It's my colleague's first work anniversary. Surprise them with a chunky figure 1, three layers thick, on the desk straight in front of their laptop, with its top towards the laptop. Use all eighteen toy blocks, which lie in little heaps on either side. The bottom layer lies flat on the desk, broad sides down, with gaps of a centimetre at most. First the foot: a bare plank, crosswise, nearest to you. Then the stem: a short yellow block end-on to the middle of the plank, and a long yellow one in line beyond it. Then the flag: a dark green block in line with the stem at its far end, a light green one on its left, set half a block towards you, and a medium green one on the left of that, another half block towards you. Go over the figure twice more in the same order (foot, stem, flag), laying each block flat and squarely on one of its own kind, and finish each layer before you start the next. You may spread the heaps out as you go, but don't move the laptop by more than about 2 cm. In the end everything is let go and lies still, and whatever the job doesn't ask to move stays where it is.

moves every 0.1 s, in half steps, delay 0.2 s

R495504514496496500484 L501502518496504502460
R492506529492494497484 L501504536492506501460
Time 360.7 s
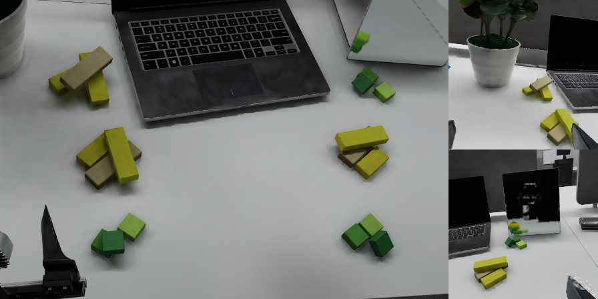C555 R617633325487499599599511513088 L468635316489503599599488511088

R478512555477482492492 L510502579481520509472
R467514572465470487500 L518496612473532514491
R456524581455460481500 L524498634464542521500
R452536581450456476500 L528508640458544527500
R452550577446456470500 L528524638451544532500
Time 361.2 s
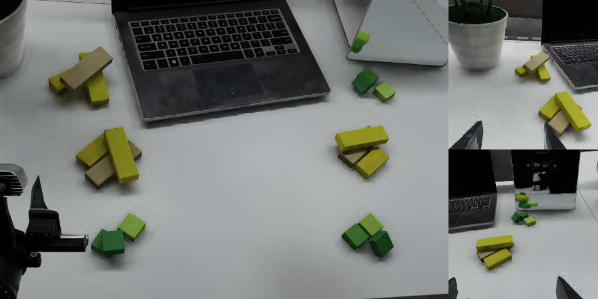C555 R612640338473528592596509526073 L470640336505529595600495496046

R455558569444456466500 L528538632447542536500
R455564563445456460500 L529546626447540540500
R458566557445458458500 L529550622447538544500
R464568549449462456500 L524552612450532546500
R469568542453466456500 L518552602456530547500
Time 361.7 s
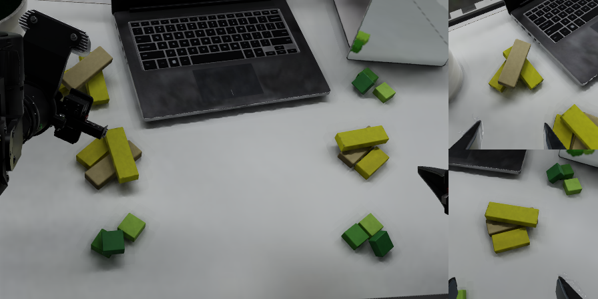C555 R601652358461572557584503554073 L476648372518568571592514463046

R480554523466476467500 L511544565467520536500
R491542507480484478500 L506536533478514524500
R498520498491492489500 L499516508489506511500
R500506498496496496500
L500494498
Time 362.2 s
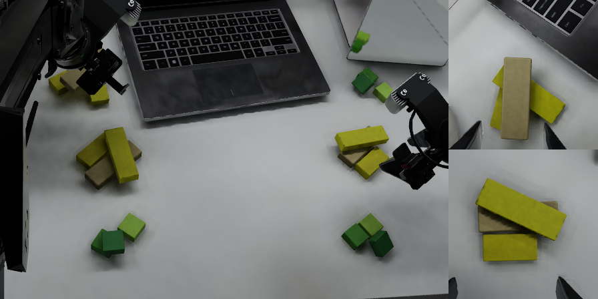C555 R597664365471590532573500568073 L479658388509586551580525445046

L500494500
R498500496 L500494500
L500496500
L500496500
hold
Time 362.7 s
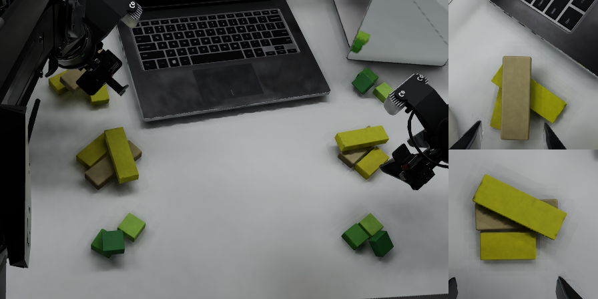C555 R597664365471591531573500569073 L479658388509586551580525445046

hold
hold
R494510504 L503506508
R489520507 L507514517
R483540515500498500500 L508534527
R479554518 L510552531
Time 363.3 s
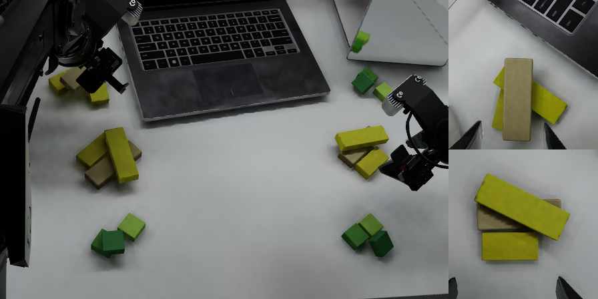C555 R595666366471591530572500570073 L480659390509586551579525445046

R485548515 L502546522
R493534512 L499532514
R499522510 L497518510
R502518506 L496520506
R502510502 L496516500
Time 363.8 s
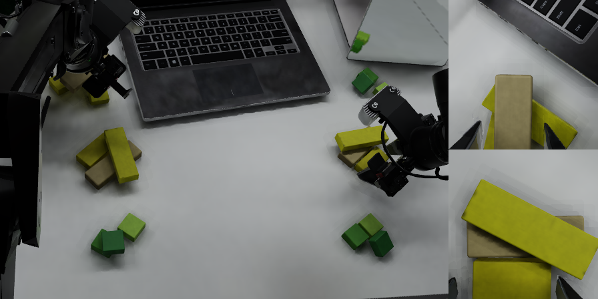C555 R592675368470591530571500570073 L480666394509586551579525444046

L498510500
R502502500500502500472 L500506500500500498471
R502502500500502500472 L500506500500500498471
R502502500498502500484 L502506500500500498484
R502502500500502500490 L502506500500500500489
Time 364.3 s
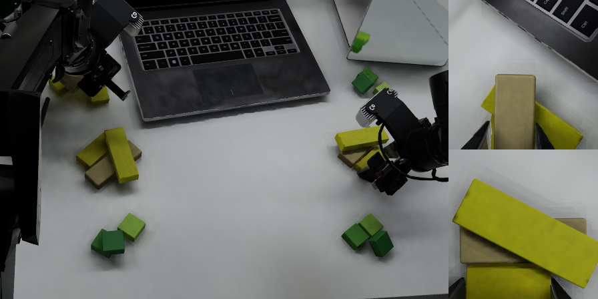C555 R592676368471591530571500570055 L479668394508586551580525445028

R502502500500500500490 L500506500500500500489
R502502500500500500490 L500504498498500500490
L502504498
L500504498
L500504498
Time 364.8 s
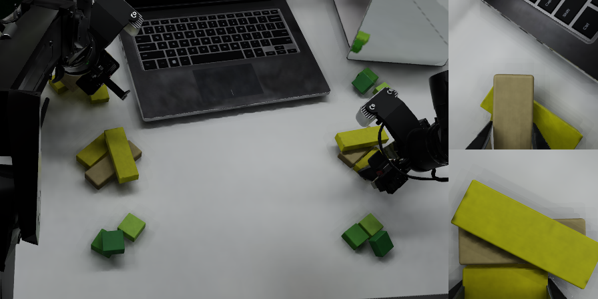C555 R592676368470591530571500570055 L480668394508585552580525445028

L500504498
R500484498 L500484496
R500466498 L502466496
R505456492498488500490 L521458482500506498490
R507450492502476500490 L540454471502510496490
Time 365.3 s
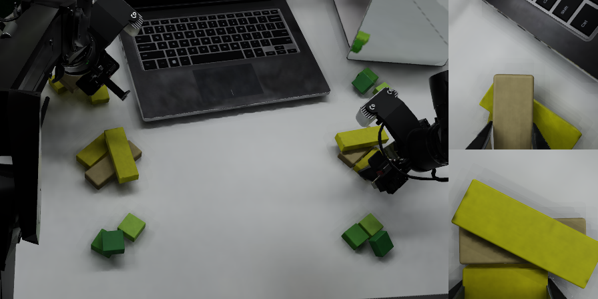C555 R592675367471591528571501570055 L480667393508587549579524444028

R512462479502452500490 L578464444500518494490
R514472469502434500490 L604474424498522494490
R517480463502420502490 L617482414498524494490
R517486461502416502490 L617482416499524492490
R515496459500418502490 L613484416499524492490
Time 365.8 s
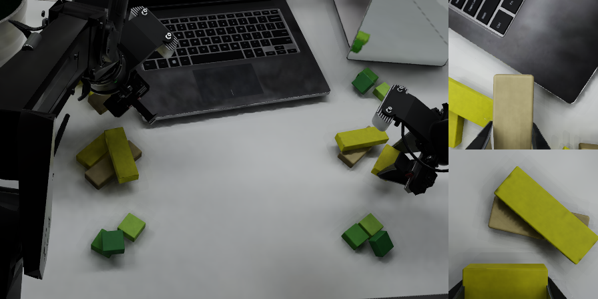C555 R596667364462591517541500591055 L498663377518589542571518432028

R515500459500422502490 L615488416497524492490
R508504471500442502490 L615490414497522492490
R504510478500462502490 L615492412497522492490
R499504488500480504490 L615494412497522492490
R498498496500492504490 L615496414495522492490
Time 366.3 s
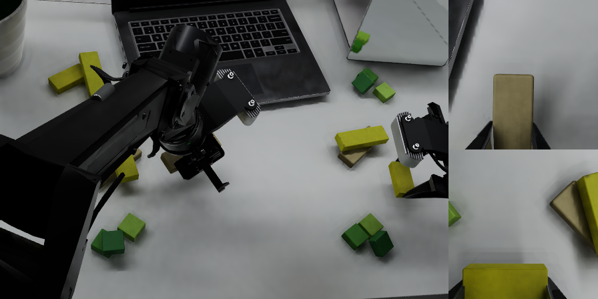C555 R600669357459591496492501600055 L525664354529590531556511418028

R496494498 L615498412495522492490
R496492498 L613500410494522494490
R496492498 L609504416494522494490
R494492498 L604510422492520495490
R496494500 L574512447494512496490
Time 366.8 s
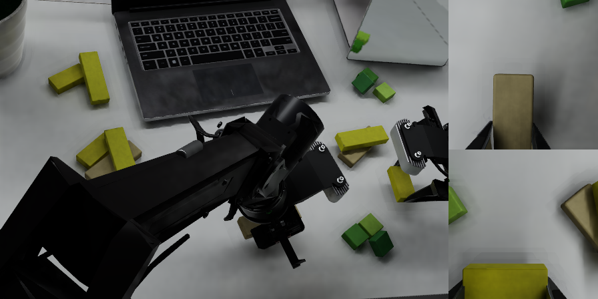C555 R600670356459591495488501599055 L552666331537591518537503407028

R498496500 L549510468498506496490
L523502492
L512496505
L506492506
L504494506
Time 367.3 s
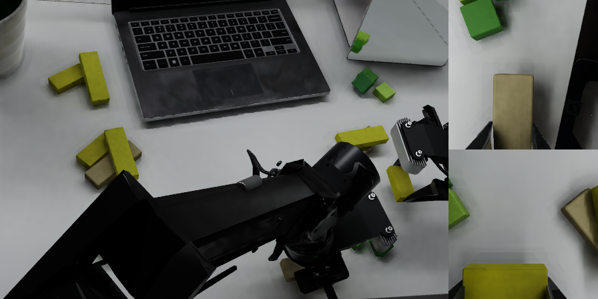C555 R600669356458590494488501599055 L562669322539591512531500405028

L504492506
L504492506
L504494504
L504494504
L502494502
L502496502
L502496500
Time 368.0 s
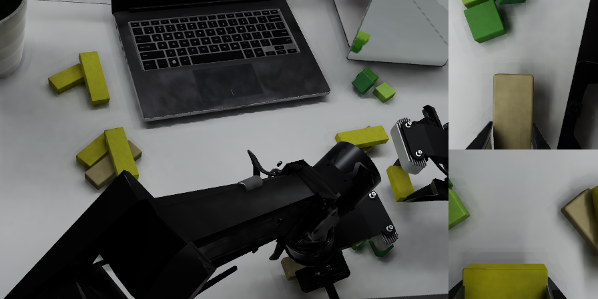C555 R600669356458590494488501599055 L563669323540591514531501405028

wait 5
R502514502 L498512502
R502530504 L496526502498498500490
R502536502 L496530500
R502536500 L496532498
R500526500 L496526498
R500522500 L498522498
R500516498500500498516 L498516498
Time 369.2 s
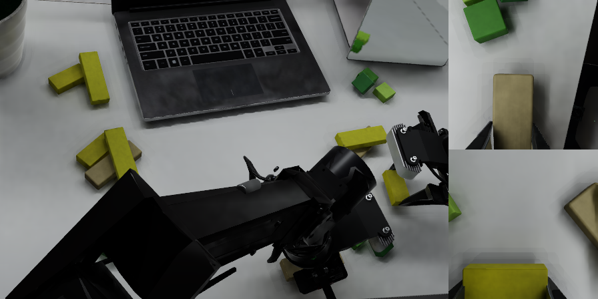C555 R600674357458590495488500599055 L563672323540590515532501405028

R500512498498500498516 L496514496
R502510498498500500511 L496512496
R504508498 L496512496
R500508500 L496512496
R500508498 L496512496
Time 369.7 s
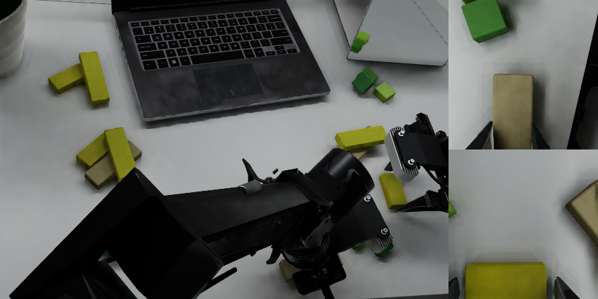C555 R600675357458590495488500599070 L563673324540590515532501405028

R500506498 L496510496
L498506498
hold
R500486500 L500500500500502500516
R500470500 L500500500500502500516
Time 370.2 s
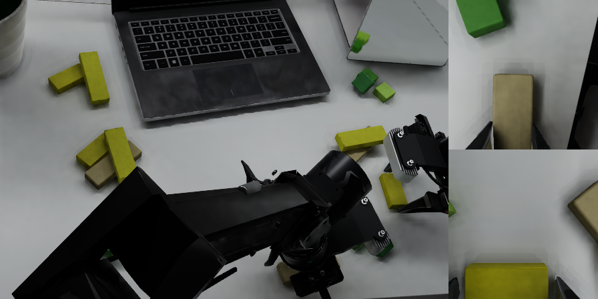C555 R600675357458590494488501599070 L563674323540591513532500405030

R502456498500506498500 L500500500500500500510
R502450496500512500500
R504458496500534500500 L500484500
R506470494500554500500 L500468500
R506478496500570500474 L492452503500494500500
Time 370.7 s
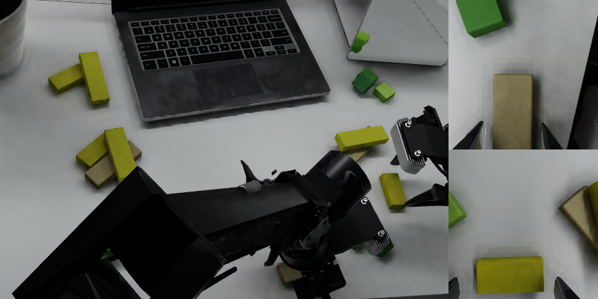C555 R600668355457590499501501600070 L563673323539591513532499405042

R510480503502578500474 L483442507500490500500
R510482503502582500485 L450450522500466500500
R510482503502584500500 L419464538500444500500
R510484505502584500500 L396474548500426502500
R512484505502584500500 L390476554500420502500
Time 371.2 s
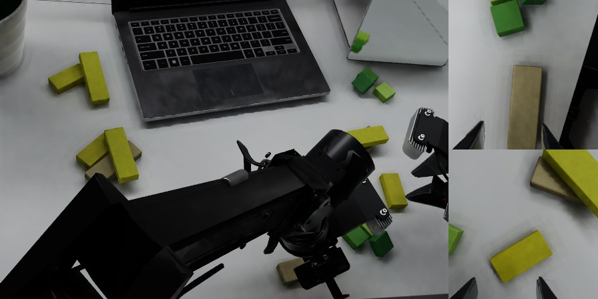C555 R602664353464591520552502585044 L555664326538591520548499412042

R512484503502586500500 L388478556500418500500
R512486501502586500500 L386482554500416500500
R514490503504580500500 L384486551500416500500
R514492503504576500500 L384486549500416500500
R512496505504556500500 L382488549500416500500
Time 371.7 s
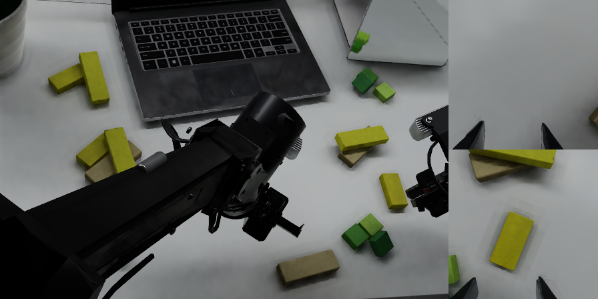C555 R603663351484592537592501538044 L529659340518591538591499459042

R510498505506538500500 L382490549500418502500
R508498507506520498500 L390492548500422502500
R505494508506510498500 L399500543500426502500
R505492510506506498500 L426508527500446502500
R505492508504504498500 L451512516500464502500
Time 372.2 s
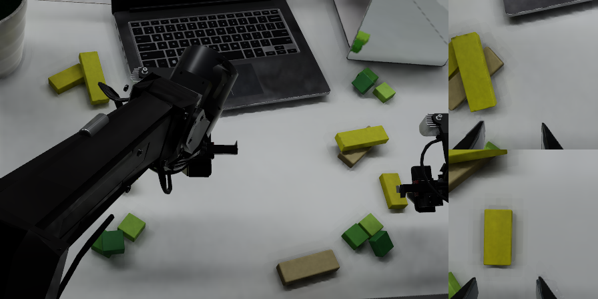C555 R604664350494592539599501513044 L504658352493591541598499521042

R505492508 L477506506500484502500
R503492508 L488500503500492504500
R504492506 L492496501
R502494506 L492498499
R500496504 L494498500
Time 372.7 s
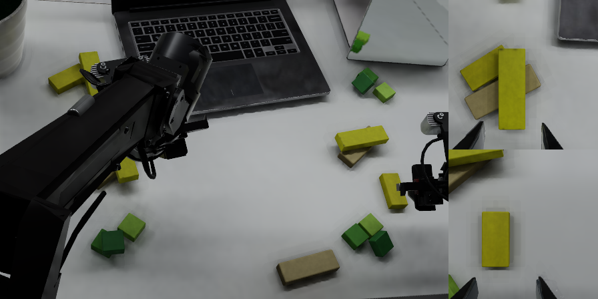C555 R605663351495591540599500512044 L498660354487591539594499535042

L494498500
L496498500
hold
hold
hold
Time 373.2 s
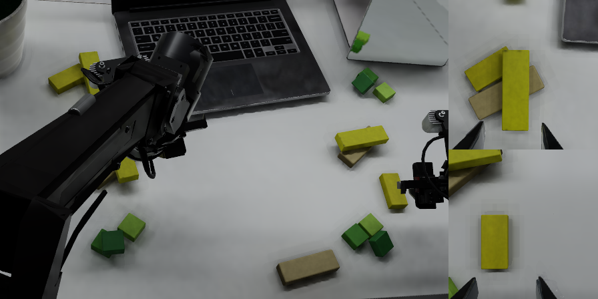C555 R605663351495591541599500511044 L498660354485591539593500535042

hold
R491510507
R485518515
R476542524
R472558530500498500500
R480552525
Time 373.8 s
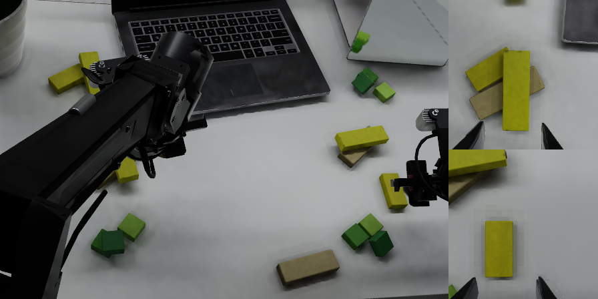C555 R602666354495591541599500512044 L498659354485591539593501536042

R491538515
R497528508
R500526502
R502516498
R502508496
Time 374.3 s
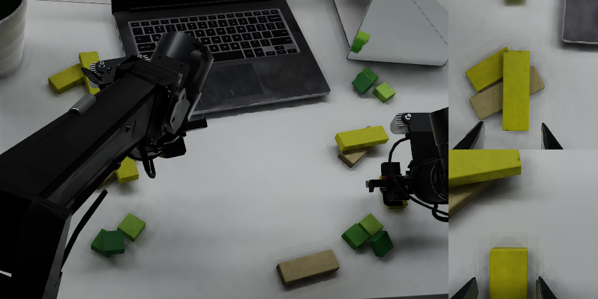C555 R599674358494590542599500512044 L498659354485591539593501536042

R502508496498500500472
R502508494498500500472
R502508494498500500485
R502508494498500500490
R502506494498500500490
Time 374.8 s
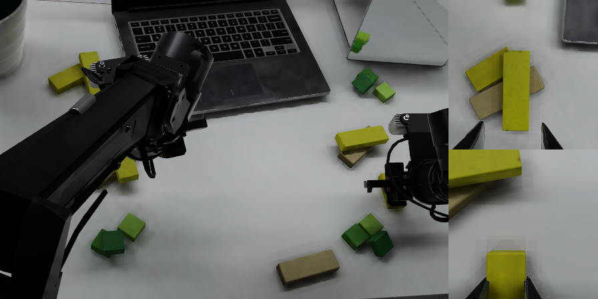C555 R599675358494590543599500512027 L498659354485591539593501536042

R502506494498500500490
R500488494
R500470494
R483458485496498500490
R463450483502496500490
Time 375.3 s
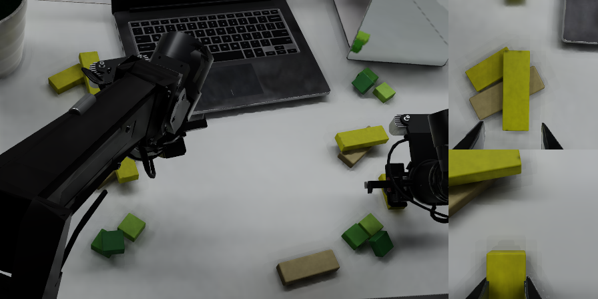C555 R599674357495591541599500512027 L498659354485591539593501536042

R425460462502490500490
R398470446500488500490
R380480437500486502490
R380484437502488502490
R388492441502488502490
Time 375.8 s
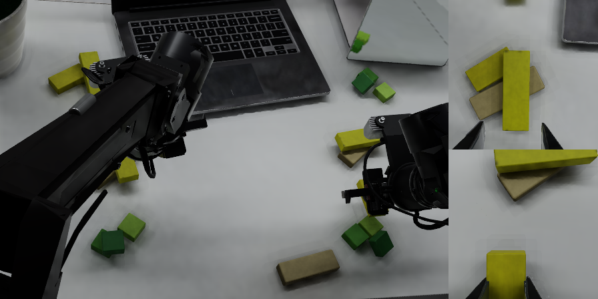C555 R577666345490591540597500524027 L498659354485591539593501536042

R394500448502490500490
R428512465500494500490
R457514481
R484506499
R492496505
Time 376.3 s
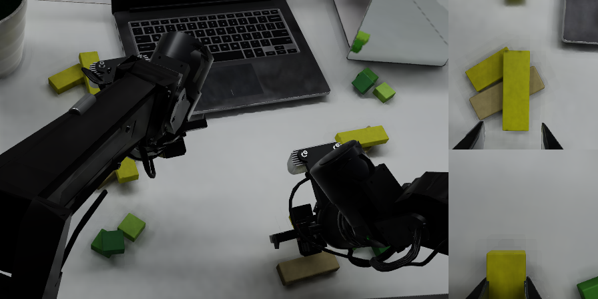C555 R559669334487592538595501531027 L498659354485591539593501536042

R496492506
R498494506
R498494506
R498494506
R498494506
R498496504
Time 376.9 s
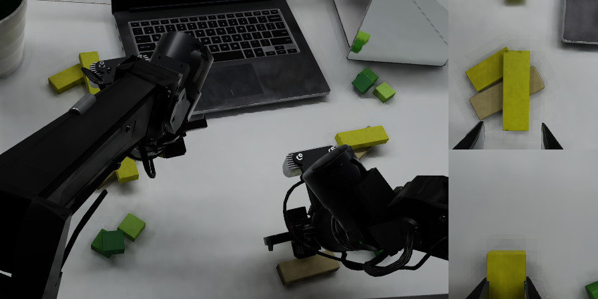C555 R559669335487591539595501531027 L498659354485591539593501536042

hold
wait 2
R498512504 L498510506
R497526508 L495520514
R500532506 L492540523
R502528500 L492554527
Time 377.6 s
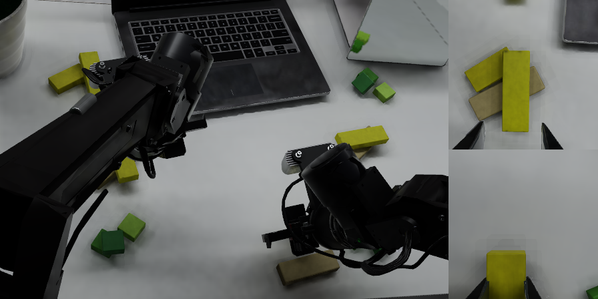C555 R557670336486591540595501531027 L497661355485591538593501536042

R502520496 L495548520
R505514492 L499536512
R504510494 L503522508
R504506496 L502520504
R502504498 L502512502
